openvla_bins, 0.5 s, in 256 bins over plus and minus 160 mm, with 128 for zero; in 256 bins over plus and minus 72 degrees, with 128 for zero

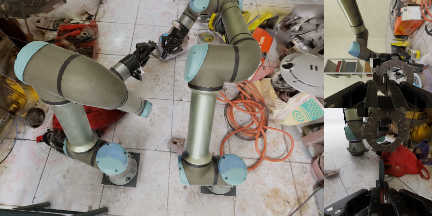R 9 -266 1022, -56 80 22, -74 -60 29, 11. L -43 -275 887, 66 -67 35, -2 45 89, 17. Camera 1042, 2 -45 -89

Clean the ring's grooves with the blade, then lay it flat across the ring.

125 126 128 128 128 128 0 129 128 128 128 128 128 1
